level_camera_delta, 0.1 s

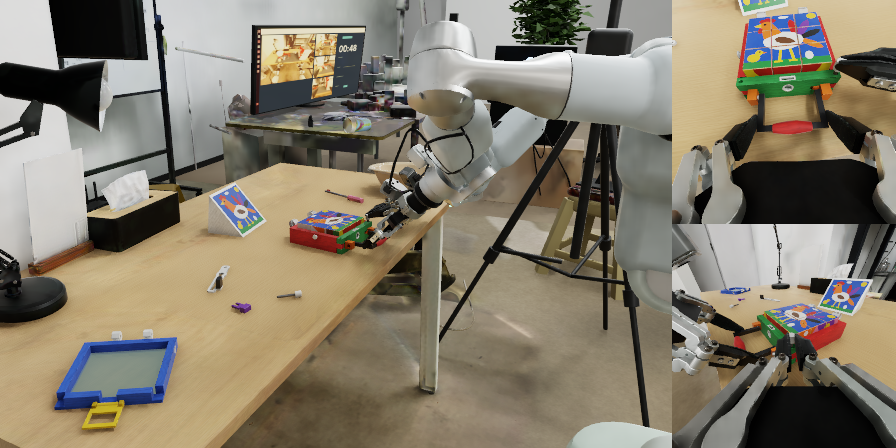R 81 431 1279, -88 20 -43, -43 1 90, 11. L 86 467 1198, -58 73 37, 53 0 85, 87. Camera 484, 0 33 94, 100 0 0

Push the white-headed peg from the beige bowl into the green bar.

R501503501502501496489 L500500500500500500489
